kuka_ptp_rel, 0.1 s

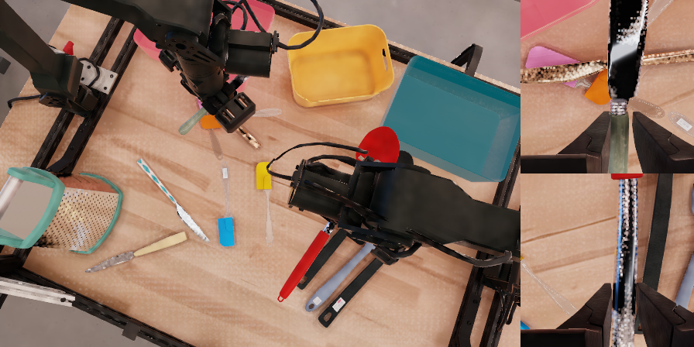R joints 5 107 90 -72 0 108, -28 -108 133, 0 2 -100, -25 -97 -2, 13. L joints 17 97 73 -67 1 -49, 79 178 114, -3 0 -100, -41 -91 1, 13. Camera -102 6 700, 15 6 -99, 39 -92 0

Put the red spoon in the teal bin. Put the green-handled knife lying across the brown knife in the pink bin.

R: PTP_REL {A1 -3.70, A2 -3.42, A3 -1.78, A4 -1.52, A5 -0.67, A6 -11.79}
R: GRIP(0.0)
L: PTP_REL {A1 3.32, A2 -1.33, A3 -0.36, A4 -1.51, A5 0.58, A6 9.56}
L: GRIP(0.0)
